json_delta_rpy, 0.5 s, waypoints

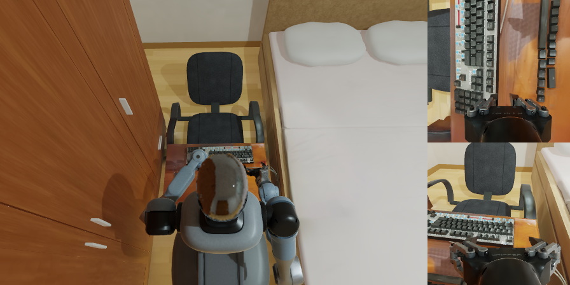R 410 -205 140, 79 13 -60, 15 -99 -2, 104. L 423 113 81, 26 3 -96, -96 -5 -27, 26. Camera -166 15 1526, 46 1 -89, -1 -100 -1

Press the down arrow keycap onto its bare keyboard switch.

{"left": {"position": {"x": -64.7, "y": 13.5, "z": -33.9}, "rotation": {"roll": -1.3, "pitch": 3.0, "yaw": -2.8}, "grip": 0.26}}
